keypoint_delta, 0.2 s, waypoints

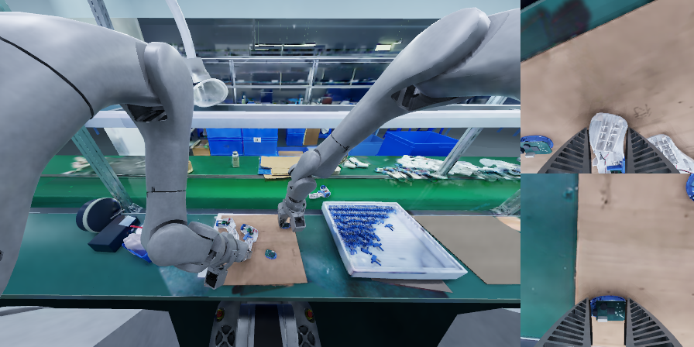R 124 594 463, -2 97 25, -99 1 -12, 40. L -61 590 333, 22 86 46, -92 2 39, 41. Base. Camera 617, 0 55 84, 100 0 0

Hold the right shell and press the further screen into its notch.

R499494499495501498506501499 L500500500505500498494500503 B500500500
